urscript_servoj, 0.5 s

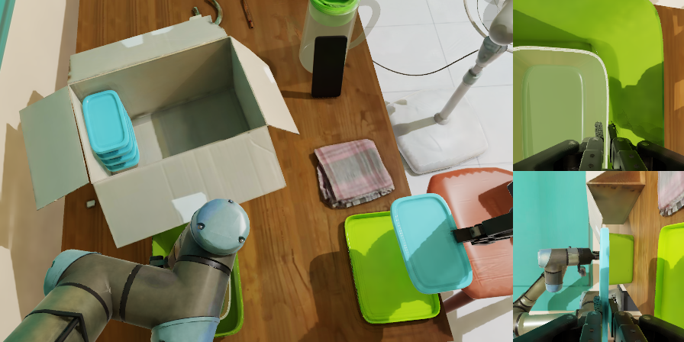R joints -130 -124 -103 -134 137 91, 287 -421 146, -5 100 -1, 0 -1 -100, 9. L joints -110 -86 -137 -53 109 -16, 297 105 75, 2 35 -94, 6 94 35, 7. Camera 119 -26 901, 41 -5 -91, -12 -99 0
servoj([-2.2684, -2.1619, -1.7954, -2.3322, 2.3849, 1.5880]) # right
rq_move(228) # right
servoj([-1.9112, -1.4954, -2.3913, -0.9288, 1.9056, -0.2788]) # left
rq_move(235) # left

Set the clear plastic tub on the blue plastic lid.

rq_move(255) # right
servoj([-1.6221, -1.2405, -2.4791, -0.9943, 1.5450, 0.0072]) # left
rq_move(254) # left
